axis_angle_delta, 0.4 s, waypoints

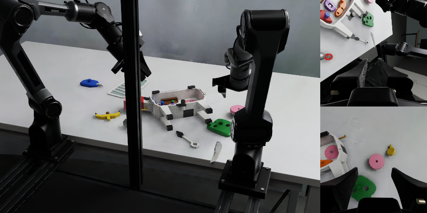R 304 -230 105, 55 5 -83, 13 -99 3, 75. L 146 38 214, -9 -74 -67, -26 -63 73, 23. Camera -943 -322 740, 84 24 -49, 27 -96 0

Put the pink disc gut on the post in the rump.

right position: 0.9 1.1 -2.7; rotation: 0.76 -0.63 0.14 8.3; gripper: 7.5
left position: 0.0 0.0 0.0; gripper: 2.4
